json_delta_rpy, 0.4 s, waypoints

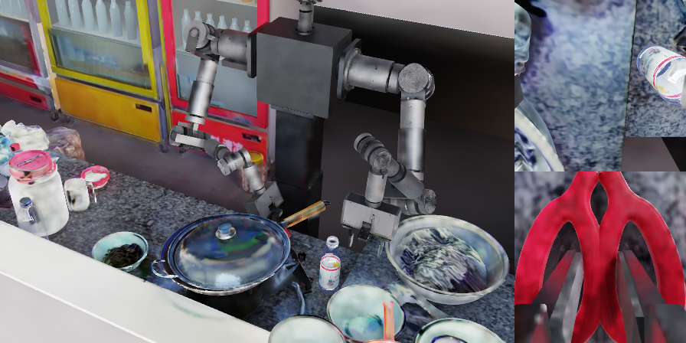R 268 41 30, 2 42 -91, 100 -6 -1, 17. L 459 417 257, 2 -2 -100, 1 -100 2, 80. Camera 1718 737 1381, -73 -39 -56, -47 88 0

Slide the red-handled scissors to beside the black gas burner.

{"right": {"position": {"x": 7.0, "y": 84.6, "z": -0.6}, "rotation": {"roll": 0.0, "pitch": 0.0, "yaw": -3.7}, "grip": 0.00}, "left": {"position": {"x": 0.0, "y": -0.1, "z": 0.1}, "rotation": {"roll": -0.1, "pitch": 0.0, "yaw": -0.1}}}
